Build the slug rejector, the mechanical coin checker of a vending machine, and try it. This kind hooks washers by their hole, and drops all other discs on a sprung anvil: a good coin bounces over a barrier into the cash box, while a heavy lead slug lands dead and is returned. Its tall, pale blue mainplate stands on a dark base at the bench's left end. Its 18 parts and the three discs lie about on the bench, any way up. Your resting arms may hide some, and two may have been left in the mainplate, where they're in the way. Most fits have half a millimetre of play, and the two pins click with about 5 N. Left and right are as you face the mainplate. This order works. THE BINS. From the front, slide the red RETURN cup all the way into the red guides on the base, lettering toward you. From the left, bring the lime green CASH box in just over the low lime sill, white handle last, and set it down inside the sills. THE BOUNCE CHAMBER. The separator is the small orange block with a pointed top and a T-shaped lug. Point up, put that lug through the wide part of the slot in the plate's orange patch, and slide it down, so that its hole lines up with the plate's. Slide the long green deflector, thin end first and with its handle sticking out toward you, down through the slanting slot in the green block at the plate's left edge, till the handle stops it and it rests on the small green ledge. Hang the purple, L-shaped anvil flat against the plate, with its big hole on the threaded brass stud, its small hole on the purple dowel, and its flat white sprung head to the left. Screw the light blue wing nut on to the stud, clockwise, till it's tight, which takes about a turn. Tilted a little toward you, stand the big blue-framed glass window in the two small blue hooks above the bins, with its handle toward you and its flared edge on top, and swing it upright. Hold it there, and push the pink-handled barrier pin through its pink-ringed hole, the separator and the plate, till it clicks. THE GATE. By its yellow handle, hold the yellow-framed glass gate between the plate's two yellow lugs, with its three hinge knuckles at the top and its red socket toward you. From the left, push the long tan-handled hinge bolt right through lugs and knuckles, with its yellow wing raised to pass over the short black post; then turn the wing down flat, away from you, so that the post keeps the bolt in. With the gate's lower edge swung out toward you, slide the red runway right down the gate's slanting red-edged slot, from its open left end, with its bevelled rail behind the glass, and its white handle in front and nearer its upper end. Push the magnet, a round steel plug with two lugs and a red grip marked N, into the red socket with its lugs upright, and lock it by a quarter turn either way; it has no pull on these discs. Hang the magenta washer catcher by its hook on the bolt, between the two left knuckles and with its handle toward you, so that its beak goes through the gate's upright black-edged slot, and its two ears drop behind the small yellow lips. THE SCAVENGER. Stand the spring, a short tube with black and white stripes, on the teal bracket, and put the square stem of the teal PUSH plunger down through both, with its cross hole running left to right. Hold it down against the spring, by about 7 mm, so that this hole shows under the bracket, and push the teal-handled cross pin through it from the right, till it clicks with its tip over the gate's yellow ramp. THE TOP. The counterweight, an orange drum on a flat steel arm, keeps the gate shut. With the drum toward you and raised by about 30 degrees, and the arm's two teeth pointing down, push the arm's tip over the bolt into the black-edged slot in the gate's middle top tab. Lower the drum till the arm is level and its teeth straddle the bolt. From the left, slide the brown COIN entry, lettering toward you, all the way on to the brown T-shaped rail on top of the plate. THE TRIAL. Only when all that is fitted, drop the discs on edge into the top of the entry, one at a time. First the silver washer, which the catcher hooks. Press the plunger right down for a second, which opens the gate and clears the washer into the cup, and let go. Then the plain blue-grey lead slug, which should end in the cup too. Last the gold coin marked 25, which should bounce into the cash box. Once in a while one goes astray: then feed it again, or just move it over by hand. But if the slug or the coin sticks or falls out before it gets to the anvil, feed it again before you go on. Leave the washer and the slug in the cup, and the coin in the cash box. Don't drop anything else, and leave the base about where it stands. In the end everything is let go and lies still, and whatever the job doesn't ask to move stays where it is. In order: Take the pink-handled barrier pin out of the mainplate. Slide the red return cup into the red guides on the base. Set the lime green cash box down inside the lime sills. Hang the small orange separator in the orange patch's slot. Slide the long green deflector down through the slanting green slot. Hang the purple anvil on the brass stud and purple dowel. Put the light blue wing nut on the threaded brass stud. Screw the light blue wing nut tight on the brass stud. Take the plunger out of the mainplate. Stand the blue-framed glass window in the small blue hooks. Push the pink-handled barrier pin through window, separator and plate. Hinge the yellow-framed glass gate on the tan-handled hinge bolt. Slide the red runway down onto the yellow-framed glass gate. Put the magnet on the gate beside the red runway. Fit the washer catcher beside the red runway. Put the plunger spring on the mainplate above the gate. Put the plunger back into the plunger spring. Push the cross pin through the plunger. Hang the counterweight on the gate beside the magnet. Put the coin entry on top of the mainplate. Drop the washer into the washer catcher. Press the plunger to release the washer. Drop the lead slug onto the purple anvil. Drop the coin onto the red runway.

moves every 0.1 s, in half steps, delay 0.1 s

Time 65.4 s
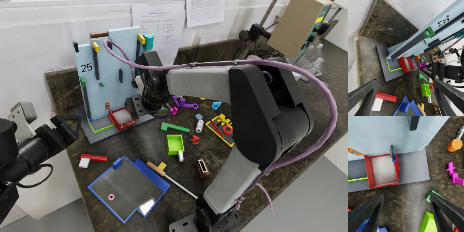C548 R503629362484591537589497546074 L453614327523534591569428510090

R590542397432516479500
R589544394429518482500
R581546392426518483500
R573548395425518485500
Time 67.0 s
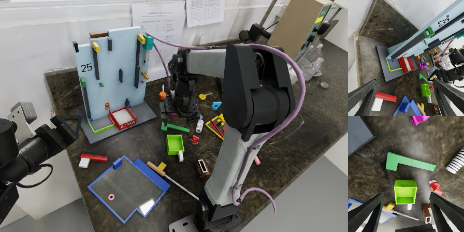C548 R530635357505600493599496515074 L453614327523534591569428510090

R501528419454504503500
R498522415456502504500
R495520416459500503500
R494520418459500503500
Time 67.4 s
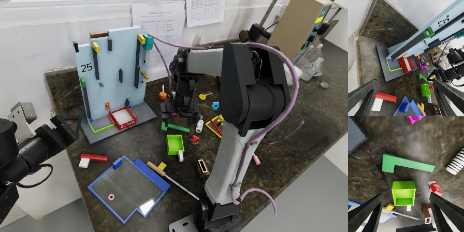C548 R530636357505599491599496513074 L453614327523534591569428510090

R494520418459500503500
R496518423462500502500
R500512434469500501500
R502506448478500501500
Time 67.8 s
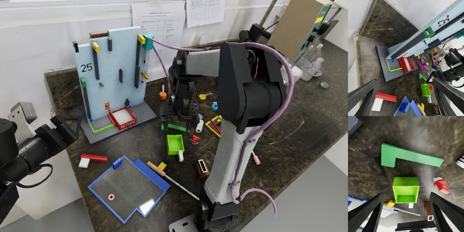C548 R530638351503598480599499513074 L453614327523534591569428510090

R503500466485500499500
R502498481492498498500
R502498492
hold
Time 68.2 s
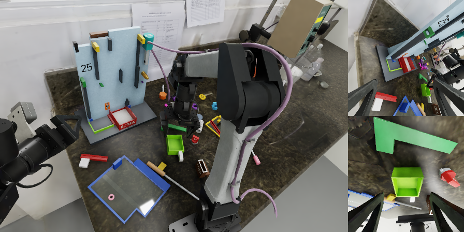C548 R530638347503596474599500512074 L453614327523534591569428510090

hold
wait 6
R498518504504500502500
R499532506505500503500
R499538506508500502500
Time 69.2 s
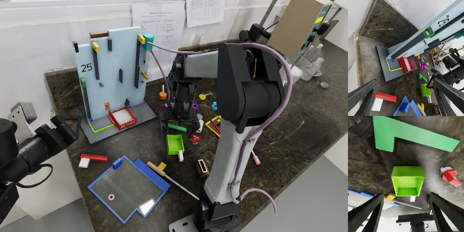C548 R530640346503596473599500513074 L453614327523534591569428510090

R498536508508500502500
R498530508508500502500
R497526507505500503500
R498522504
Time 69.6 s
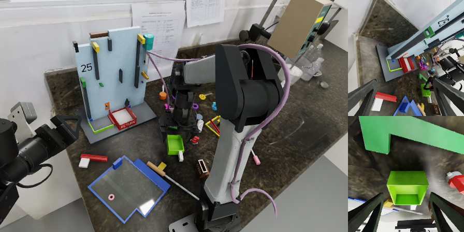C548 R530645345503597474599500513074 L453614327523534591569428510090

R497516505
R499514502502500501500
R500514500
R502516496500500500500
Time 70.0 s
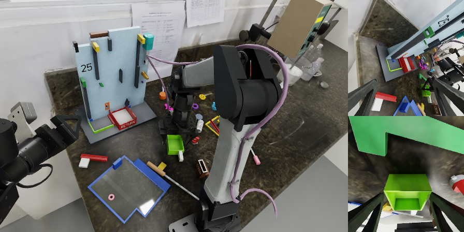C548 R531647344503597474599500513074 L453614327523534591569428510090

R500512496
R499508502
R498504504
R497504505
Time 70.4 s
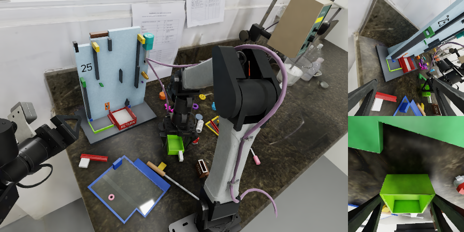C548 R531648343503596473599500513074 L453614327523534591569428510090

R498504504
R498504504
R498502504
hold
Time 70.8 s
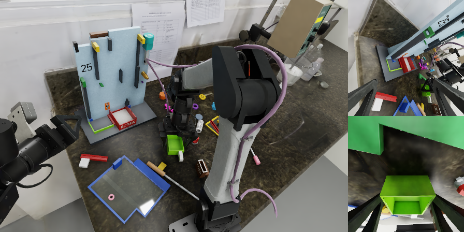C548 R531648344503596474599500513074 L453614327523534591569428510090

hold
R499500502500500500460
R500500500500500500460
R500500500500502500460
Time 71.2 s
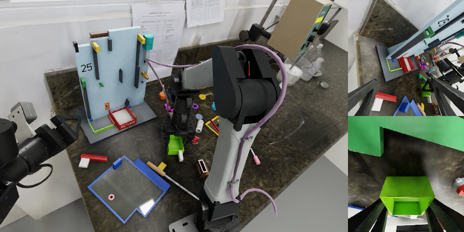C548 R531648344504597474599500513053 L453614327523534591569428510090

R500500500500502500460
R500500500500500500460
R500500500500500500460
hold
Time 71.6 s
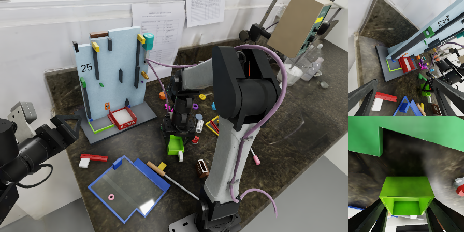C548 R531648344504597474599500513053 L453614327523534591569428510090

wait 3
L503500493501508512500
L508498484504516524500
L511494472508522535500
L515490463511526543500
L513494458510528544500
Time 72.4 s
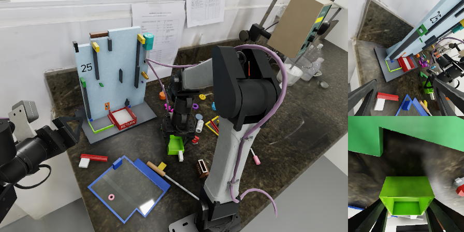C548 R531648344504597474599500513053 L455611325525532591578438500090

L511500457509528546500
L511502457507526545500
L512506455506526545500
R499480493496502500490 L512506455506528545485
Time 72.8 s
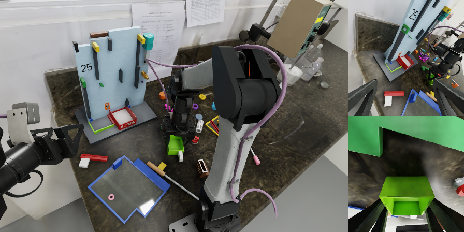C548 R531648344504597474599500513053 L456607320530530591589457486090

R498462486494506499490 L510508454506528545485
R481440480494514504490 L510510454506528545482
R463424480498522508490 L513510453506528545489
R442416477502530514490 L514510456505526542483
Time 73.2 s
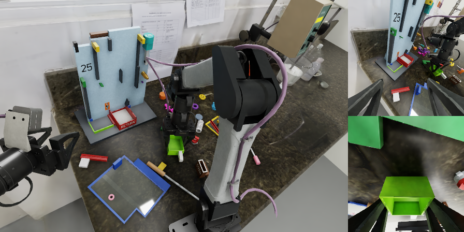C548 R529645342502596471600500509053 L457603314534530589594478472065

R430418476503536517490 L512512459502524538488
R428426471501538516490 L510514465500522533494
R426430470501540516490 L508510468501520531489
R425430472502540519490 L509504471504520529489
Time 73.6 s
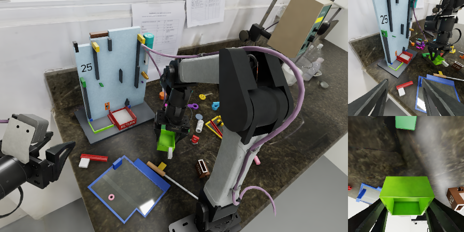C548 R518636338492596474600507495053 L459603309537533587593496462048

R422428472504540520490 L511494472506520529494
R443442480502532514490 L507492481505516522500
R443444480502532514490 L507490481505516522489
R439442480502534514490 L505488480505516522489
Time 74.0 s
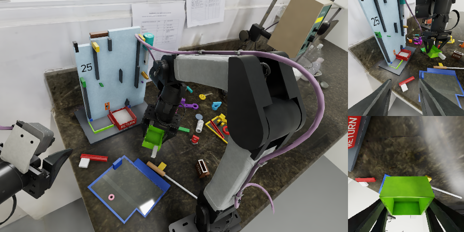C548 R509629334482596477597513481053 L460603306539535585589508456037

R426432479507536519490 L507484477508518526495
R442440488508530517490 L507484481507514519500
R440438492509530519490 L508486482507516519493
R435438494509534519490 L508488479506516520493
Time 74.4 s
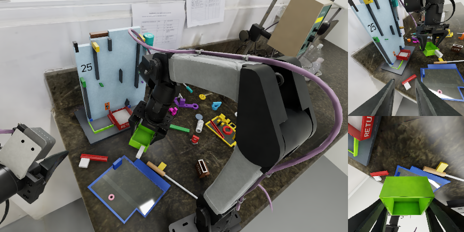C548 R500623330475595481593518469053 L460601303541536584585520451029

R421430490510534522490 L507482477507518523500
R435436496510528520490 L507484481505514518500
R436434499510530520490 L506484483506514516500
R434432495510532520490 L508486482506514516500
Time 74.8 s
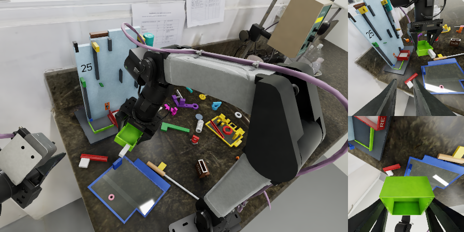C548 R491617326468594486588523458053 L461598301542536583579531447026

R421424490513532524490 L507486481507514519500
R438432500512528521490 L508486484505512513500
R443432504514528522490 L504482486506510511500
R446436503513528519490 L503480488505508509500
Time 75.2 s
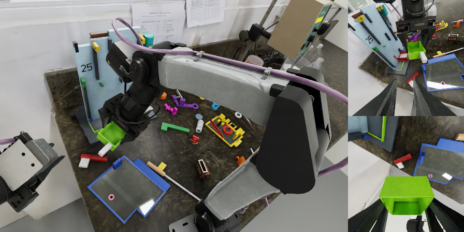C548 R482611322462592491581529449053 L461597299543537582574539444026

R444436498513524519490 L502478490506506507500
R448436502515522520490 L504478491506506507500
R457440506513518519490 L503484493503504504500
R465444508514512518490 L503488495
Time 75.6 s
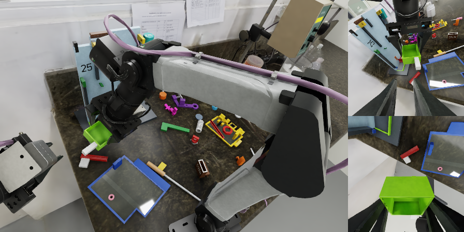C548 R475607319458591496576532444053 L461595298543536583571543444026

R468446507514508518490 L503492495
R471450506512506517490 L504492497
R472450507512506517490 L504490497
R474450508512504517490 L504490497
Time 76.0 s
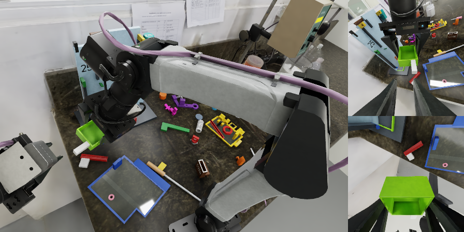C548 R473605317457590497575534443053 L461595298543536583571543444026

R474450508514504518490 L504492497
R475452506515502516490 L504496497
R478454510513502515490
R481454513513504515490
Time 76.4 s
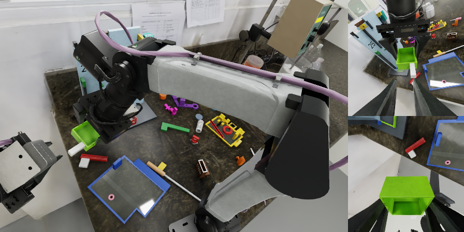C548 R471604315456590498575535443053 L461594298544536583570543444026

R483456517511504514490
R487460514511504514490
R487462514511502514490
R487462514511502514490
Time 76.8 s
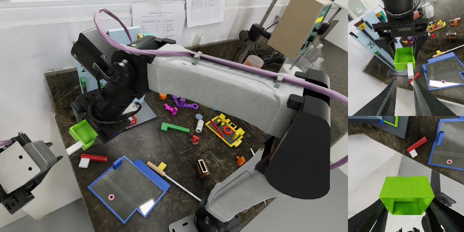C548 R470602316454589500573537443053 L462594297544536582570543444026

R488466512509502513490
R491474509507502510490
R496488505
hold
